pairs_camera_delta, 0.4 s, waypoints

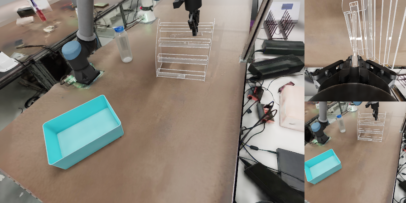R 220 -360 764, 27 68 68, 41 -72 56, 17. Camera 661, -11 -65 -76

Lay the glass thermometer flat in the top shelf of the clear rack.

position x=+9 y=-156 z=+14 rotation rx=-1.7 ry=-3.9 rz=-9.2 grip=-17
